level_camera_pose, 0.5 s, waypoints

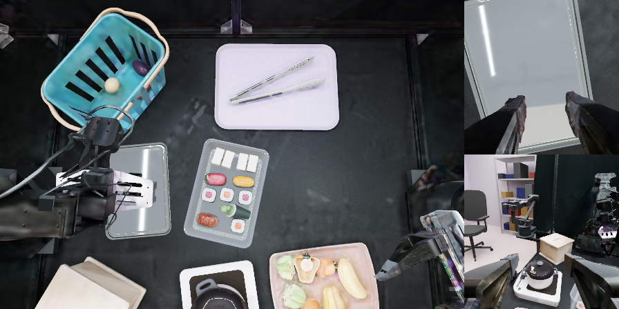R 195 407 -106, -93 0 -37, -36 -3 93, 55. L -204 572 58, 0 96 29, 100 2 -8, 24. Camera 707, -1 98 18, 100 1 0
R549602223407500463464497593055 L449643264500596529600502492024

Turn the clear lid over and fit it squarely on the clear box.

R549602224407500464464497593055 L462665264500600501600500508024
